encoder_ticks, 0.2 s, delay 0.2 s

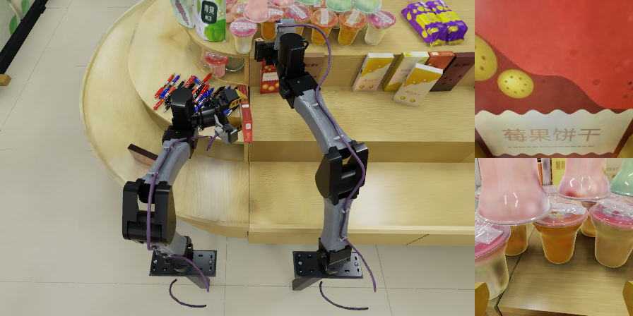R joints 19 116 115 -6 12 3, 593 -64 378, 99 12 -12, 12 -99 -2, 93. L joints -6 87 61 20 68 85, 371 37 311, 28 -96 -4, -19 -1 -98, 73. Camera -162 34 944, 51 3 -86, 1 -100 -2
2264,3364,3355,1979,2183,2078,93,1982,3039,2746,2272,2821,3012,73

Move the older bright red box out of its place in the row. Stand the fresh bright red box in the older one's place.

2248,3152,3013,2115,2078,1919,93,1982,3034,2745,2274,2819,3014,51
